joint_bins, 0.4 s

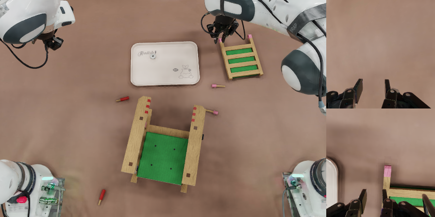R joints 40 44 -21 -85 23 115 1, 595 -229 71, -21 1 -98, 20 -98 -5, 28. L joints -23 -17 -4 -137 30 114 -22, 433 435 301, 15 44 -88, -28 -84 -47, 38. Camera -82 7 1034, 35 2 -94, -1 -100 -2

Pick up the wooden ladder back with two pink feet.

125 134 126 136 127 122 135 84 128 128 128 128 128 128 128 115
